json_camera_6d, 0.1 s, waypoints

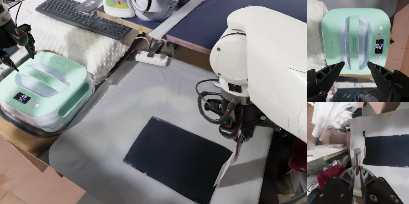R 197 80 523, 23 69 69, -82 -25 52, 8. L -427 -135 759, 0 60 80, -47 70 -53, 63. Camera 712, 0 -60 -80
{"right": {"position": [0.197, 0.080, 0.523], "rotation": [-0.530, 0.681, -0.505, -0.817, -0.251, 0.518], "gripper": 0.008}, "left": {"position": [-0.427, -0.135, 0.759], "rotation": [0.883, 0.376, -0.281, -0.470, 0.703, -0.534], "gripper": 0.063}}

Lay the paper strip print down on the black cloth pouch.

{"right": {"position": [0.163, 0.076, 0.551], "rotation": [-0.531, 0.679, -0.507, -0.818, -0.254, 0.517], "gripper": 0.000}, "left": {"position": [-0.427, -0.135, 0.759], "rotation": [0.882, 0.378, -0.282, -0.472, 0.702, -0.533], "gripper": 0.062}}
